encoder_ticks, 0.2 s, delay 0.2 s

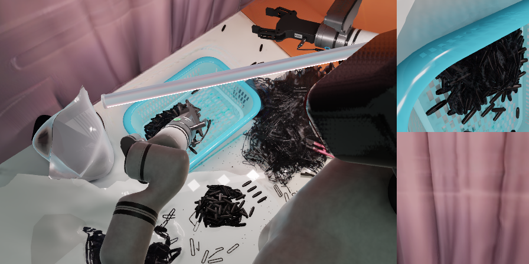R joints -12 120 -70 -74 -75 -47 80, 424 -317 147, 93 26 -26, 27 -96 -2, 62. L joints -31 -111 130 84 141 41 -301, 370 -47 71, 38 -57 -73, 81 -18 56, 4. Camera 68 206 789, 33 -28 -90, -66 -76 0
1910,3416,1248,1211,1191,1517,2958,62,1695,788,3532,3000,3656,2519,-1375,4

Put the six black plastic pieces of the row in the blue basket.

1910,3416,1248,1211,1191,1517,2958,62,1659,767,3543,2882,3591,2438,-1313,0
